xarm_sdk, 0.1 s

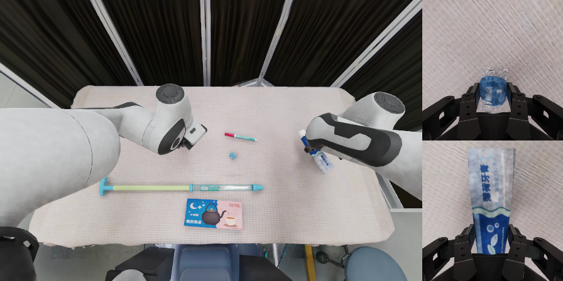R 558 -397 72, 2 1 -100, -56 83 -1, 45. L 546 121 64, 2 1 -100, -81 58 -1, 37. Camera 281 -1 749, 37 3 -93, 8 -100 0
right.set_servo_cartesian([557.9, -397.5, 72.3, -179.5, 1.2, -146.2])
right.set_gripper_position(452)
left.set_servo_cartesian([546.0, 121.5, 63.7, -179.4, 1.2, -125.8])
left.set_gripper_position(372)

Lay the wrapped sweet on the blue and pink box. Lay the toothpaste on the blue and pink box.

right.set_servo_cartesian([549.3, -398.1, 76.2, -179.8, -0.2, -146.2])
right.set_gripper_position(56)
left.set_servo_cartesian([546.0, 121.5, 63.7, -179.5, 1.1, -125.8])
left.set_gripper_position(3)
